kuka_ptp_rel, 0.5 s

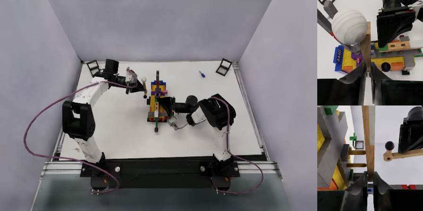R joints 25 120 41 81 -62 -90, 345 3 121, 5 100 2, -4 -2 100, 9. L joints -11 103 83 -36 72 67, 374 83 206, 0 -97 -26, -98 5 -21, 10. Camera -184 -1 961, 51 1 -86, 0 -100 -1

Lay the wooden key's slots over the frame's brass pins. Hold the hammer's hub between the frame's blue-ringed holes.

R: PTP_REL {A1 0.00, A2 -1.64, A3 0.03, A4 -1.49, A5 0.29, A6 0.27}
R: GRIP(0.0)
L: GRIP(0.0)
